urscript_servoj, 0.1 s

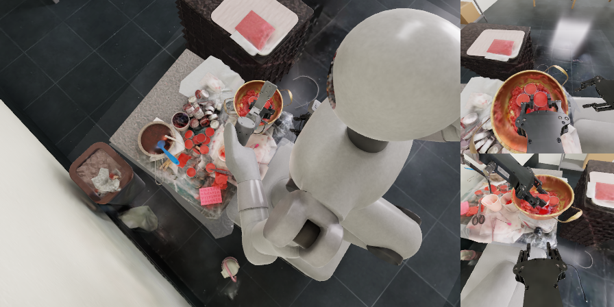R joints -65 10 -6 -104 -1 -14 2, 132 -183 68, 76 20 -62, 24 -97 -1, 44. L joints -8 9 51 -85 14 26 -42, 270 -164 108, 5 -75 -66, -100 -7 1, 35. Camera 110 317 1243, 14 -21 -97, -83 -56 1
servoj([-1.1277, 0.1771, -0.1007, -1.8104, -0.0234, -0.2363, 0.0403]) # right
rq_move(97) # right
servoj([-0.1440, 0.1522, 0.8952, -1.4871, 0.2378, 0.4552, -0.7320]) # left
rq_move(129) # left

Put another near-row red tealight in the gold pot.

rq_move(102) # right
servoj([-0.1485, 0.1323, 0.9009, -1.4094, 0.2414, 0.3986, -0.7112]) # left
rq_move(183) # left
